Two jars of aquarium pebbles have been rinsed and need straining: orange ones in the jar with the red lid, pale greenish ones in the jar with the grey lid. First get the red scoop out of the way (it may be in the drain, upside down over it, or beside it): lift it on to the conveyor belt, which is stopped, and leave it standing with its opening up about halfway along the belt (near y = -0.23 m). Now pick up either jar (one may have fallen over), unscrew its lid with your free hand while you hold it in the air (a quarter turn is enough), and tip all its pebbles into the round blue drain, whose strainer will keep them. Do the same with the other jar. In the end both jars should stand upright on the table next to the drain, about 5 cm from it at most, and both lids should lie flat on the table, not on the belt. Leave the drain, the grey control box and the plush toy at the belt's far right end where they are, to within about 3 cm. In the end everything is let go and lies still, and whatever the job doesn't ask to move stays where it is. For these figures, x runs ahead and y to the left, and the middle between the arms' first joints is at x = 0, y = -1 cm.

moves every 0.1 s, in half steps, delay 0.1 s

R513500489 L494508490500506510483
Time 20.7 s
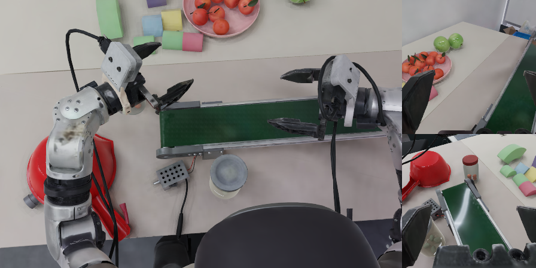C571 R531629307410537524530512595085e582624253 L488623325578518560561498421081e449630253

R527500477 L487516479501514520483
R548496454 L474536457502528540491
R563490441 L465548442503536554500
R555486449 L457556434503542564500
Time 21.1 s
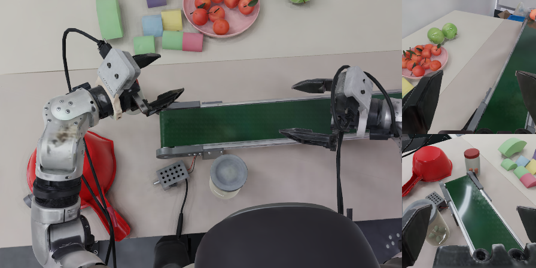C571 R539631300411539524531514594085e584624248 L484627319580534549549510413069e445627251

R540482464506498502500 L457556430503546566500
R519484481506498502500 L455558428503548568500
R508490492 L453560428503548568500
R500492498 L453558428505548570500
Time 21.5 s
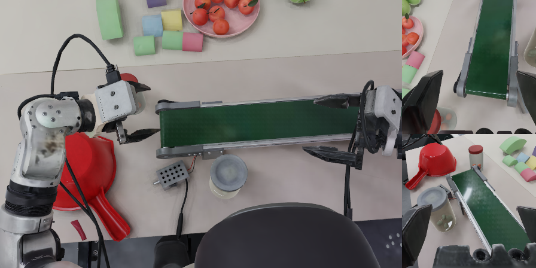C571 R544629296410537525531512594085e587623241 L477638306571566527514524404069e438619246

R500498498e508486494 L451556430505548570500
Re510484494 L451554430505548570500e475444471
L451554430505548568500e477440471
L452556428503548568500
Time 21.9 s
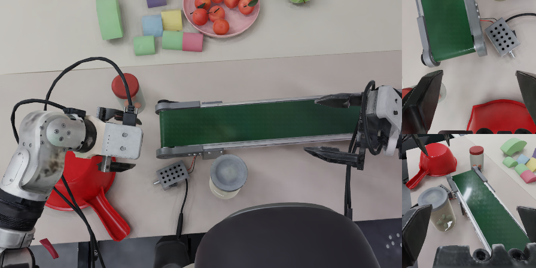C571 R544629296410537524530511595085e588622241 L469648293541590512475524406069e434611241

L455556430503548566500
L449554433505548568500
L447552435505548568500
L447550437505546568500
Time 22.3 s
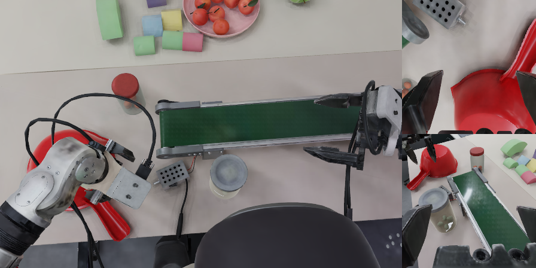C571 R544629296410536524530512595085e588622241 L461658279504600505441507419069e432605237

L449546439507544566500e498494490
L458536454505534552500e500500492
L468526466504524540500
L481516481501512522500
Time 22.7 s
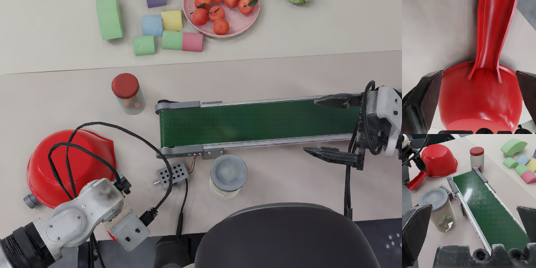C571 R544629296410537524530512595085e588621241 L455666271474596511425487435069e431604235

Re504490498 L488506491502506510500
Re504490498 L492502496
L494502496
L496502496
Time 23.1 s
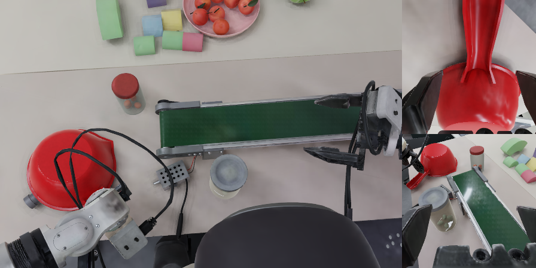C571 R544629295410537524530512595085e588620240 L454666270471595512424485436069e432605235

L496502496
L496500498
hold
hold
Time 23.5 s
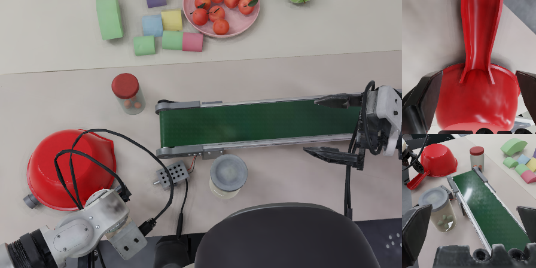C571 R544629296410537524530512595085e588620240 L454666269470595512424484436069e432605235

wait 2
L496514500
L494528502
L488550503
L484562503
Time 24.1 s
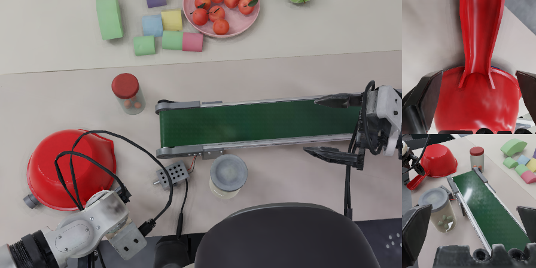C571 R544629296410537524530512595085e588620240 L453671270471595512424485436069e432607234

L482556501
L484546501
L490526502500500502460
L496512500498500502460
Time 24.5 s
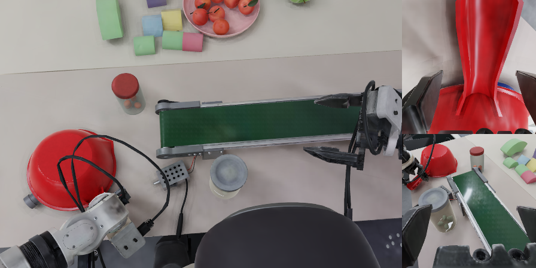C571 R544629296410537524530512595085e588620240 L451679270470595513424485436045e433612234

L498504498498500500460
L500502498500500500465
L500502500500500500469
L500502498498500500469
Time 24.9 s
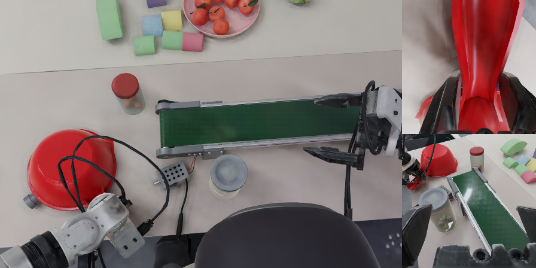C571 R544629296410537524530512595085e588620240 L451679270470595513424485436032e433612234

L500502500498500500469
hold
hold
hold
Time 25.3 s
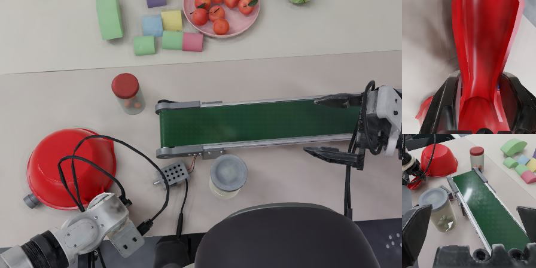C571 R544629296410537524530512595085e588620240 L451679270470595513424484437032e433612234

hold
L500476498
L500452498
L506418502502500494490
L512398505505500488490
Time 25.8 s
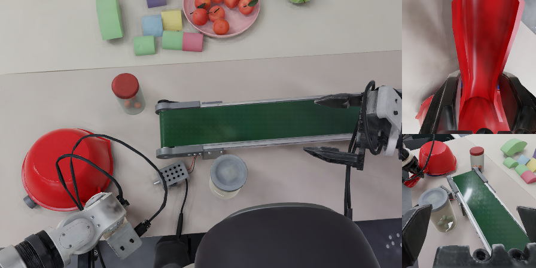C571 R544629296410537524530512595085e588620240 L449672269469594511425483437032e433603234

L528390507506502464490
L546392508505504440490
L558406507504504420490
L572418510505504406490
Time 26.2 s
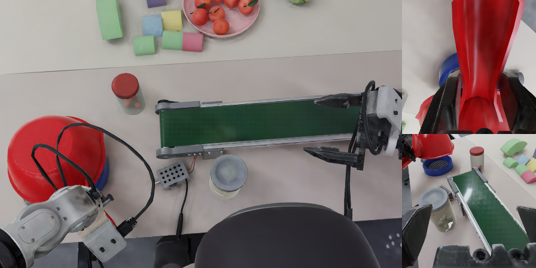C571 R544629296410537524530512595085e589620240 L453653270493599513421503439032e436581231

Re504490498 L566422509505504402490e503496472
Re504490498 L554422503501506408490
L546420502500506410490
L546416510502506412490
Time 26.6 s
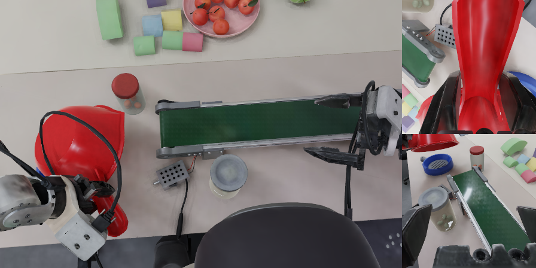C571 R544629295410537524530512595085e589619240 L465637271554583513436550443032e437579230

L549408520506506412490
L549404526506506414490
R495488514496502506464 L551400531508506414490
R489478525493504512464 L552396535510504412490
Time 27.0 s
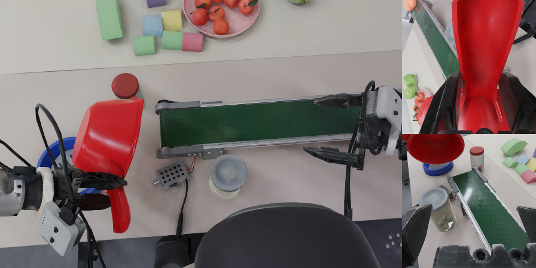C571 R544628296410536524530512595071e588619242 L473625273586551508462574444032e433589233

R477462551485508523478 L554400535510504412490
R471450569476510533495 L554406535506504414490
R462442582470512541500 L561410531502506414490
R462442588466514542500 L563414531500508414490
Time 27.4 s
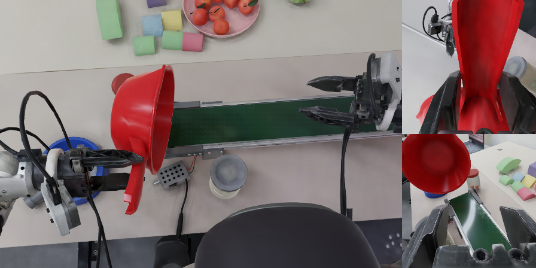C571 R537616310405518527531528591049e584618255 L484608279600493504508584447032e433605240

R464446586466514540500 L569420529498508418490
R466450582468514538500 L571426528498508420490
R475464563475510529500 L559446519499506442490e545592530
R482476545483506519500 L543458514502504458490e543572520
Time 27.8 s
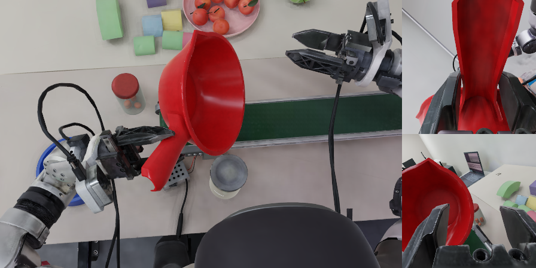C571 R532607323405502532530547583049e578617266 L495599283588452500539572442032e437618246

R491490522492502510500 L518472509503500480490
R494496508 L506482504504498494490
R496496500 L498488500
R494496498 L498488498
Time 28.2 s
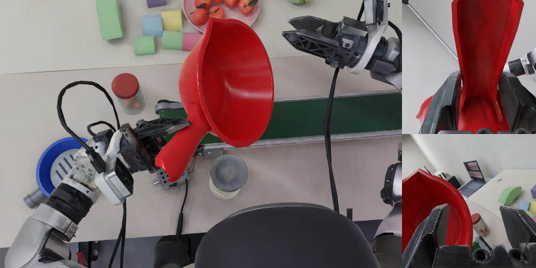C571 R531607326406500534529552580049e575615269 L497596284584446501545568442032e441625247

R494494498 L498490498
R492494498 L498490498
R494494498 L498492500
R496496498 L498494500
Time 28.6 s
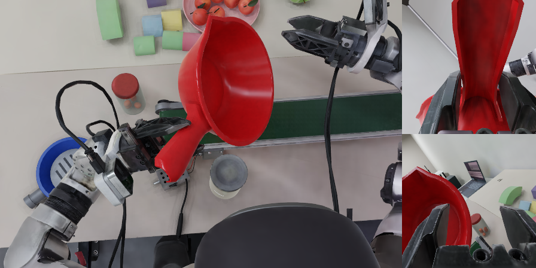C571 R531607326406500534529552581049e575615269 L497596284584445500545569443032e441625247

hold
hold
hold
hold
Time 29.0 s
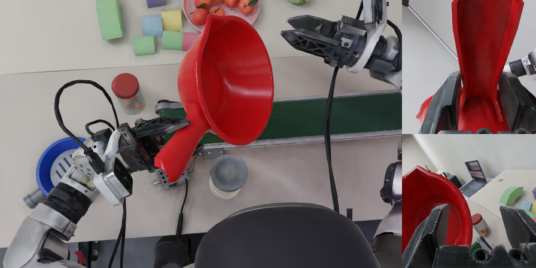C571 R530606326406500533528552581049e574616269 L497595284584445500545569443032e441624247

hold
R486512495498500502500
R472522493496500506500
R454532490498500506500
R444536491500500506500
R448530493
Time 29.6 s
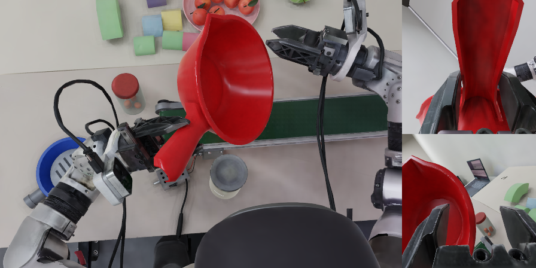C571 R523612324405497532526555580049e572621268 L497595284584445500545569443032e441624247

R458526498
R478516501502502498460
R492510502500502496460
R500506502500502496466
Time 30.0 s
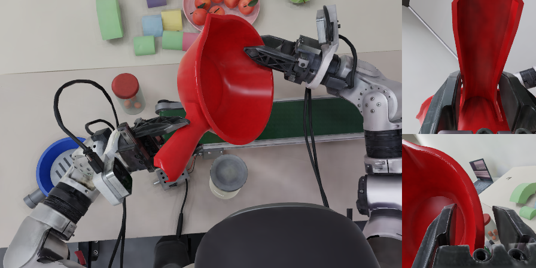C571 R517614323405496532525554580015e569624268 L497595284584445500545569443032e441624247

R500506500500500498485
R500506498500500498492
R500506500500500498492
R500506500500500498493
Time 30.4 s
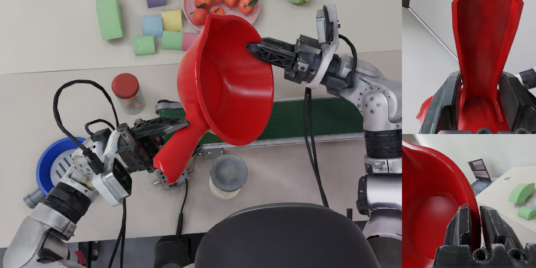C571 R518614324406496533526554580009e569624268 L497595283583445499545569444032e441624248

R500506500 L502502502500500500540
R500504500 L502502502500500500540
L500502500500500500540
R502496502 L500504500500500500526
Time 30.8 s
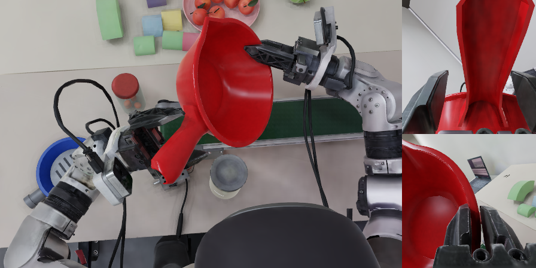C571 R517615323405498532526554580009e569624267 L497595284583445499545569444073e441624248

R502496500 L500502500500500500512
R502496502
R500496500
hold
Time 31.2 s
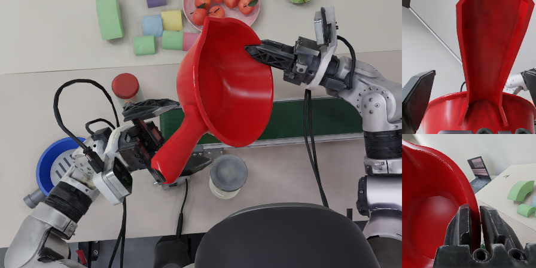C571 R517615324406498533526554580009e570624267 L497595284583445499546569444084e441625247

hold
R518486497 L482516501
R534476496498502500493 L464530504
R570494493489512487493 L439550513492494500500e503516482
R594516493481522479493 L425562520484488499500e503522474
R618544494474534467493 L440556531466470500500
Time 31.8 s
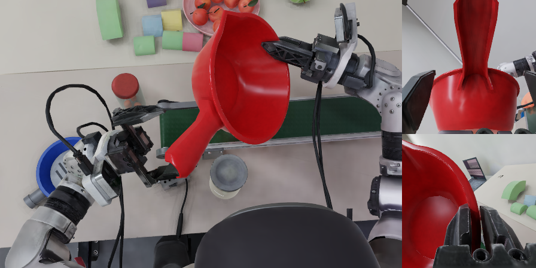C571 R529615323409506540536556575009e575621264 L489604285584446504545567441084e441625244

R625556492470538462493 L460544538452458502500
R630564494468542460493 L482554539441454509500
R630568494468542460493 L486554541437454509500
R634570495468544458493 L476566549437452509500
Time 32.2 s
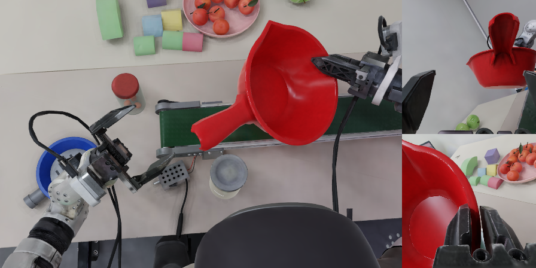C571 R551625322425536556565555552009e584617257 L481614293577456546563545437084e438624234

R640572497466546456493 L465576554438452507500e486476459
R638572497468546458493 L451592564436452505500
R634576495468544460493 L439604567434452505500
R607568491474536467493 L426616570434452505500
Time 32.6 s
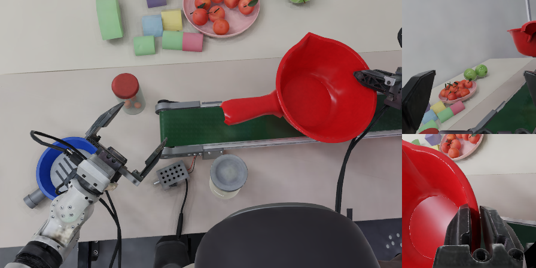C571 R573637321453562563587543523009e587613254 L473630304559484579580524445084e435621229

R584556492479528473493 L421626568434454503500
R562544493485518481493 L418626570434458503500
R554546495487516483493 L421628568434460501500
R538544496493510490493 L439602551446468501500
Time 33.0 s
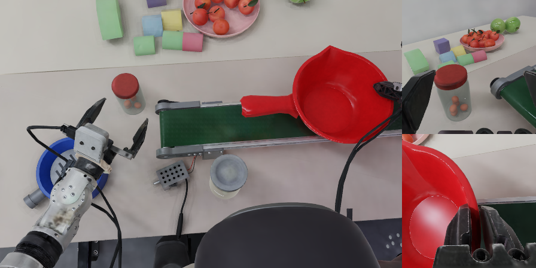C571 R584646321469573561594534508009e587613254 L459650317537517591592506461084e436621233

R522544497496506494493 L456578532456476502500
R514532497498504496535 L475544513474488503500
R510516496498502496535 L488522503488494501500
R512506497498502496525 L494506500
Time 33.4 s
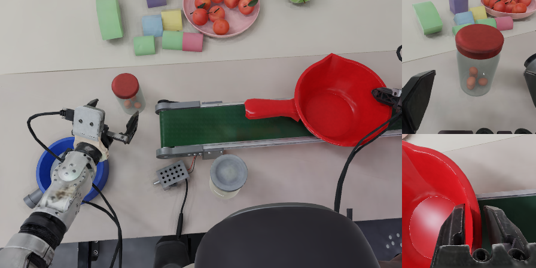C571 R585651321471573561594533506036e587614254 L454660321528534590595500470084e437622238

R512506495496502496506
R510506494
R510506494
R510504494
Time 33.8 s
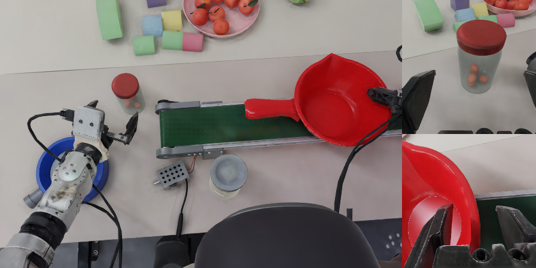C571 R586651321471574561595532506042e587614254 L454660321528535590595500470084e437622238

R508502496
R504502498
hold
hold
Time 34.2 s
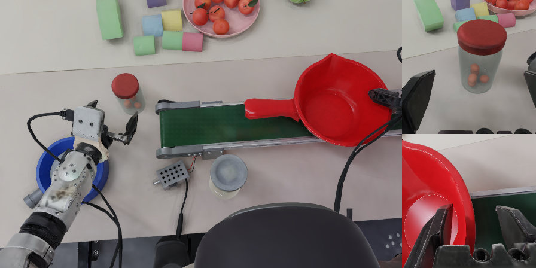C571 R586651320472575560595531505042e587613254 L454660321528535590595500470084e437623238

hold
R506480500 L505508512500500500492
R514460501 L509518522500500500492
R500436494508492500540 L512532535500500502495
R483428487514486501540 L514546539
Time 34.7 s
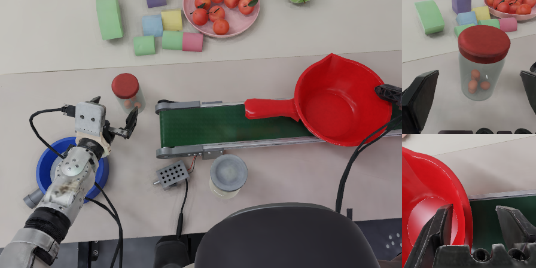C571 R589646320474575561595529505056e588612252 L455662325527533590596499472077e440625242

R429434476532468500529 L514550543
R387444470546454498510 L512550543
R359448469558444497500 L510542535
R351440473566442497500 L509536526
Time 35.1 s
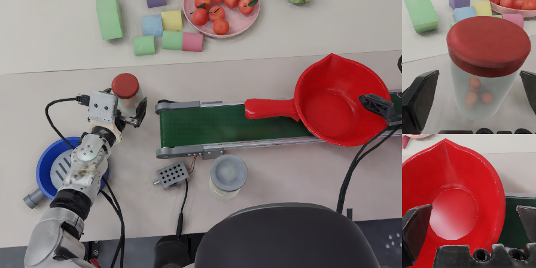C571 R571639313457560567590523537085e590616242 L458669334527533590596499472077e447630250

R353446469566442497500 L503524512498502504460
R358452463564442495500 L504514504498504504460
R360458459562442495500 L504506500498504504460
R356468455560442495500 L508506498498504502460
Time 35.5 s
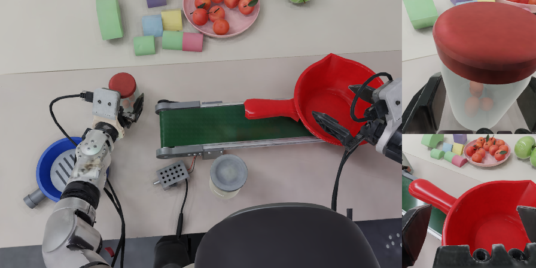C571 R550633307437539567574504567085e587623236 L457671335526534590596500472058e450632252

R356472451558442493500 L510506498498504502460
R356476449556442493500 L510506498498504502460
R356478447556442493500 L510486498
R357482443554442495500 L506468498
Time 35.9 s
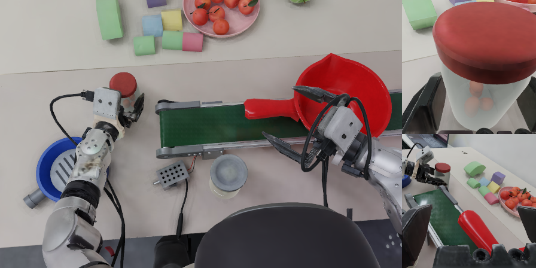C571 R525628300417521552547473584085e583629238 L458671335527535590596500471058e448630251

R363486443550444494500 L507434480512510509490
R369490443548446494500 L508406466525514515490
R400498455534460496500 L531390449541522528490
R426502464524470497500 L561382443550532535490
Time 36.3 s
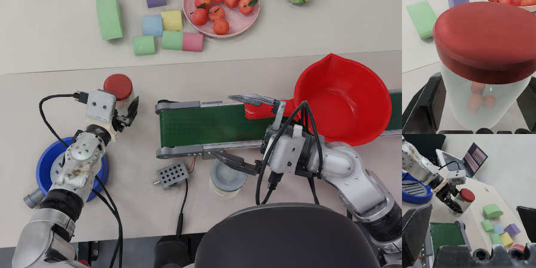C571 R503624293405511529519445582085e577633246 L457660329529532590593515465058e441625245

R459504478512482499500 L587388438554536541490
R481502487504490500500 L601398435554536541490
R492500492 L606418429552534541490
R494498492 L600432425548532538490
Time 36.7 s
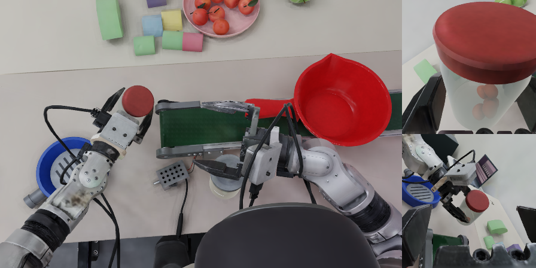C571 R499625291403512523512441580085e574634250 L472643317542514590576549457058e435619238

R494496492 L575454440537524530490
R494496492 L552468455527516521490e497496484
R494498494 L527482475515508511490
R496498496 L513484489510504504490
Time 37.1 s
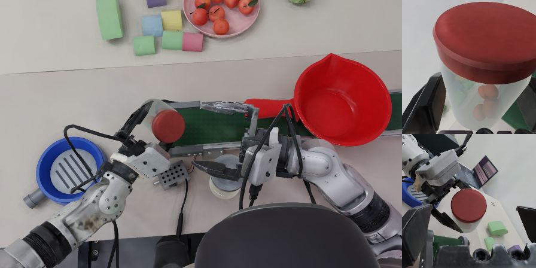C571 R498625291403511523512441580085e574634250 L483639308550508586561567458058e434616235

L504484498
L502490500
L502490500
L502492500
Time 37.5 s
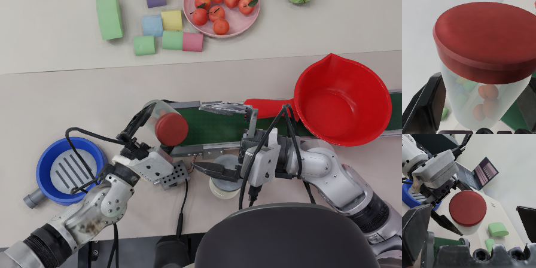C571 R498625290403511522512441580085e574634250 L483638308551507586561568459058e434616235

L502492498
L502494498
hold
hold
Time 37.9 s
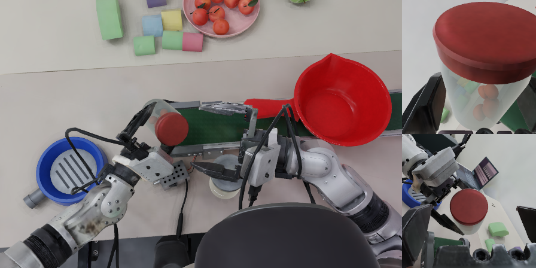C571 R498625290403511522512441580085e574634250 L484637308551505586561568460058e434616235

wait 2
R490506506
R477510511
R459520520
R445528525
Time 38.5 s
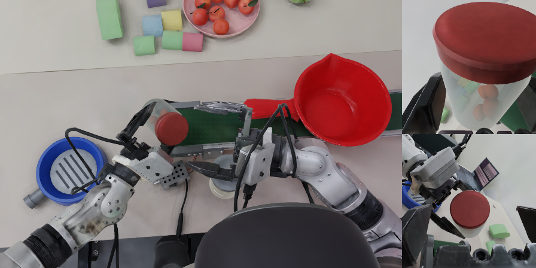C571 R494626292403510522512441580085e571635252 L484637308551505586561568460058e434616235

R451530524
R463526518
R484514509500502498460
R492506504502500500460
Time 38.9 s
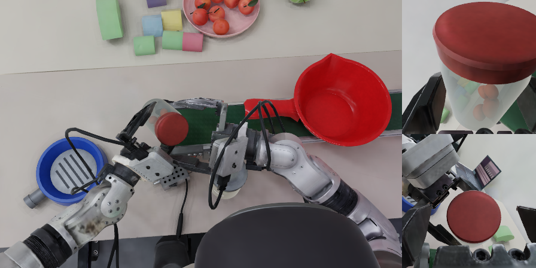C571 R487630295403511522512442581071e566637255 L484637308551505586561568460058e434616235

R498500502502500500460
R498502498502498498460
R498502498500498498460
R498502498500498498460
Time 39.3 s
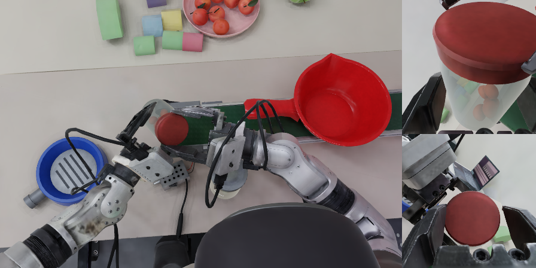C571 R487630295403510523513442580055e565637255 L484637308551505586561568459058e434616235

hold
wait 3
R500502498504494494490 L502502500494508506490
R500502498507486488490 L502502498489516513490
R500502496515474479490 L504504498481534527490
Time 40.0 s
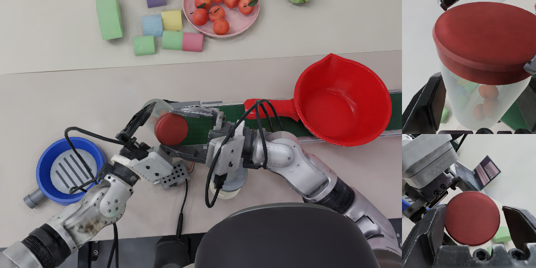C571 R487630295403513520508439579055e565635258 L484637308554510584556570456058e433614236

R500502496519464471490 L506506496474546535490
R502502496522456465490 L506506494470554541490
R502502494522454465490 L504508492466554542490
R502502494520454467490 L502506490466554542490
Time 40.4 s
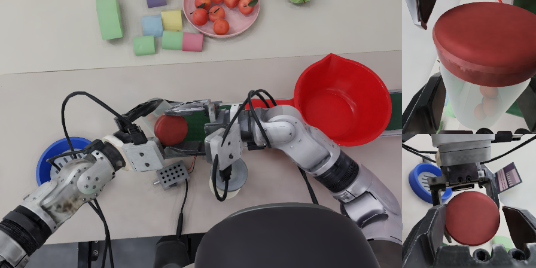C571 R487630295407536496470430564055e564627268 L485639307571543555513569429058e433607241

R502502494520456469490 L498506490466552540490
R502502496513468477490 L498504494475538529490
R502502498509480484490 L496502496481526519490
R502494494502490494490 L494504504490512507490
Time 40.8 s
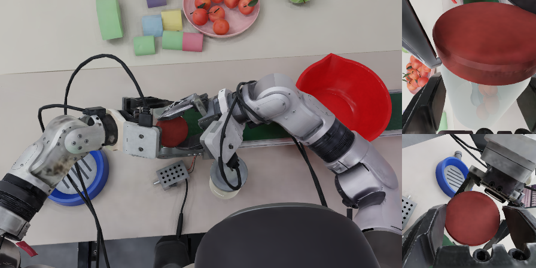C571 R487631294415550483449430550055e561621274 L486640305571563531483558420058e434606247

R506484492 L493504514
R508480490 L491506518
R506474490 L487506521
R502478496 L489502517
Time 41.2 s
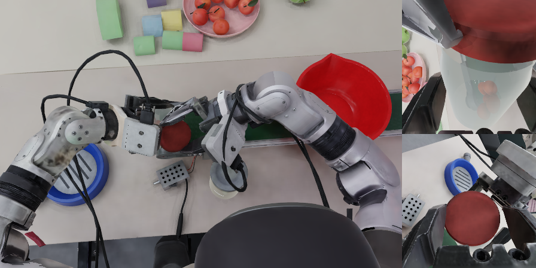C571 R489630292418553480445432549055e561620274 L485642307572564528481556420058e435608249

R500480504500504506490 L494500510
R500484508500504506490 L496500506
R500484508500504506490 L498498506
R500484508500504506490 L498498504
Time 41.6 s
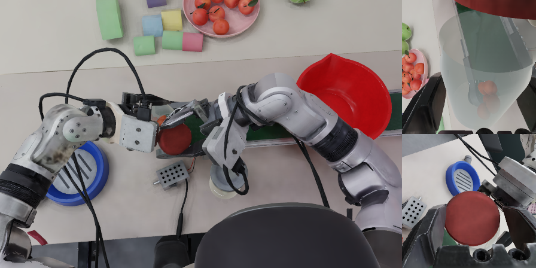C571 R489630291418553480445432549055e562620274 L485642308572564529482557420058e435608249

R500484508500504506490
R498486506
R498490504
R498494502
